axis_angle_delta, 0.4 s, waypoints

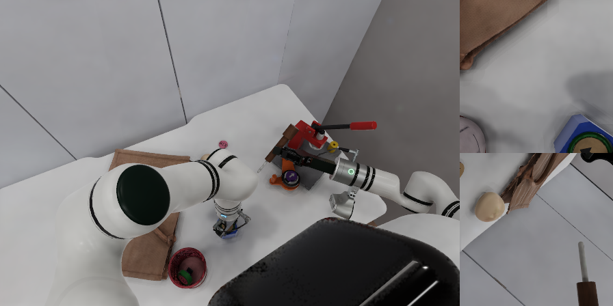R 346 -198 218, 76 65 -2, -44 52 73, 17. L 276 -20 58, -1 0 -100, 38 -92 -1, 40. Camera 103 65 776, 45 -23 -86, -46 -89 0

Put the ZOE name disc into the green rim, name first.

right position: 0.0 0.0 0.0; gripper: 0.0
left position: 0.6 0.6 3.9; rotation: -0.46 0.39 0.80 17.1; gripper: 4.8
